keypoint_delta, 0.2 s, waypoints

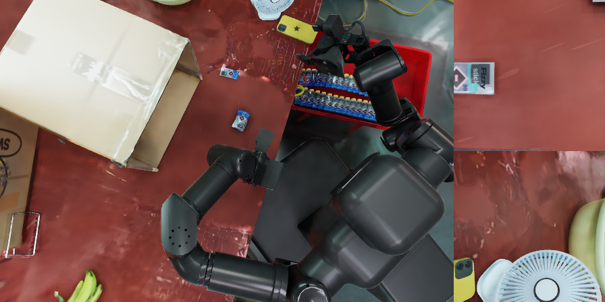R 256 1051 479, -70 59 41, 50 -2 87, 105. L 84 1137 40, 0 100 1, 94 1 -33, 45. Camera 1181, 0 100 10, 100 0 0

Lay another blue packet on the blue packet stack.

L502520506506500495498501497
